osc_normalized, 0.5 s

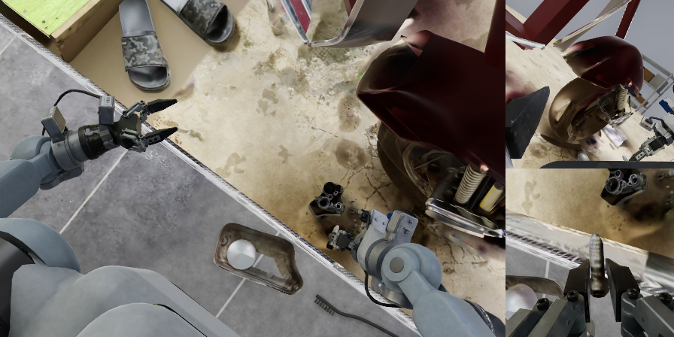R 329 -72 245, 2 40 -92, 25 -89 -38, 15. L 317 319 421, 79 -60 14, -53 -53 66, 101. Camera 150 13 1499, 15 11 -98, 59 -80 0

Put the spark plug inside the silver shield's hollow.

[-0.358, 0.190, 0.108, 0.259, 0.073, 0.030, 1.00, 0.000, 0.000, 0.000, 0.000, 0.000, 0.000, -1.00]
